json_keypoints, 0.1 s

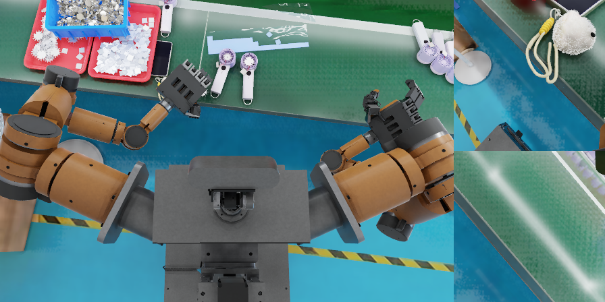R 345 -558 140, 79 -1 -61, -1 100 -3, 91, tips -95 -65 156, -133 -159 151, -109 -180 149, -37 -91 43, -19 -109 35. L 386 124 39, 15 7 -99, 98 -10 14, 63, tips -95 72 151, -112 136 153, -88 155 152, -37 90 43, -19 109 35. Camera -154 20 1358, 23 -1 -97, 0 -100 1
{"right": {"points": [249.7, -557.2, 213.3, 345.1, -614.0, 141.4, 344.0, -502.7, 138.2], "thumb": [-94.6, -64.8, 156.3], "index": [-133.1, -159.5, 151.1], "middle": [-109.0, -180.2, 149.0], "ring": [-37.4, -90.6, 42.6], "little": [-19.0, -109.2, 34.8]}, "left": {"points": [367.8, 115.5, 157.5, 426.6, 120.0, 45.1, 344.7, 128.5, 33.3], "thumb": [-94.8, 71.7, 151.0], "index": [-111.8, 135.9, 153.1], "middle": [-87.7, 154.9, 151.7], "ring": [-36.8, 90.4, 42.6], "little": [-18.6, 109.2, 34.6]}}

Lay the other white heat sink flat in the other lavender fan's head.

{"right": {"points": [249.8, -557.2, 213.3, 345.2, -613.8, 141.4, 344.1, -503.0, 138.2], "thumb": [-94.5, -64.7, 156.3], "index": [-133.2, -159.5, 150.6], "middle": [-108.8, -179.8, 148.6], "ring": [-37.6, -90.7, 42.3], "little": [-19.2, -109.3, 34.3]}, "left": {"points": [365.9, 116.5, 156.4, 424.2, 121.0, 43.8, 342.9, 129.3, 32.3], "thumb": [-94.9, 71.8, 151.0], "index": [-112.2, 136.0, 152.2], "middle": [-87.4, 154.5, 151.7], "ring": [-37.1, 90.7, 42.3], "little": [-18.7, 109.4, 34.6]}}
